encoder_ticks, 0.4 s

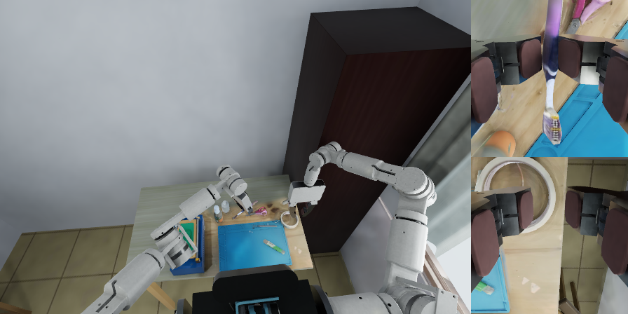R joints -154 -63 -49 74 -54 65 30, 548 -337 65, 0 0 -100, -5 -100 0, 44. L joints -148 -115 148 -48 -37 83 -5, 619 -54 58, 15 -22 -97, -83 -56 0, 20. Camera -77 33 1257, 67 -4 -74, -10 -99 -3
297,1327,1493,2887,1431,2789,2390,44,359,740,3733,1507,1626,2997,1992,20

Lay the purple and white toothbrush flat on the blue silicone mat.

297,1327,1493,2888,1431,2789,2390,40,362,741,3734,1506,1627,2997,1990,20
